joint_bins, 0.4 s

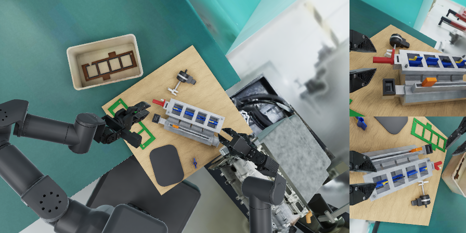R joints -22 -45 26 -110 -1 37 70, 451 -136 186, 10 63 -77, 99 -12 4, 21. L joints -69 76 -111 -140 22 42 16, 379 185 148, 65 -33 -68, -75 -19 -63, 32. Camera 356 33 1532, 4 3 -100, 50 -87 0

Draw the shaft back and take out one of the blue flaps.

98 143 156 164 139 102 147 47 154 95 147 141 130 167 152 76
